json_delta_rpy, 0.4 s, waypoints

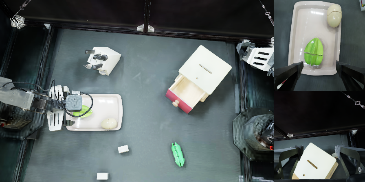R 222 -327 286, 73 22 -64, 4 -96 -28, 63. L 11 245 83, 7 -36 -93, -98 -17 -1, 63. Camera -151 -3 911, 31 2 -95, 9 -100 1

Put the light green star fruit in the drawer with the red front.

{"right": {"position": {"x": 3.7, "y": -0.1, "z": 9.7}, "rotation": {"roll": 0.7, "pitch": -0.7, "yaw": -0.1}}, "left": {"position": {"x": 7.4, "y": 0.0, "z": -3.3}, "rotation": {"roll": -1.8, "pitch": -0.3, "yaw": -3.3}}}
